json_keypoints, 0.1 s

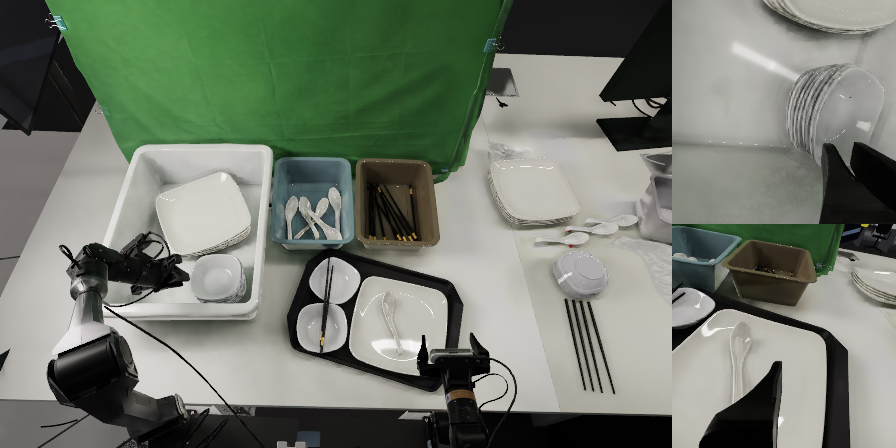R 176 -305 132, 93 -3 -37, 2 -99 15, 100. L 303 320 139, 29 -46 -84, 35 -77 54, 17. Camera -115 -37 1039, 55 -1 -84, 3 -100 3
{"right": {"points": [64.8, -300.6, 176.7, 174.8, -245.6, 123.1, 177.7, -363.9, 141.7]}, "left": {"points": [268.8, 375.3, 239.8, 309.7, 305.9, 148.9, 296.7, 334.7, 128.8]}}

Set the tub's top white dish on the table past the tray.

{"left": {"points": [272.3, 373.6, 235.9, 306.9, 303.3, 143.2, 295.2, 332.4, 124.1]}}
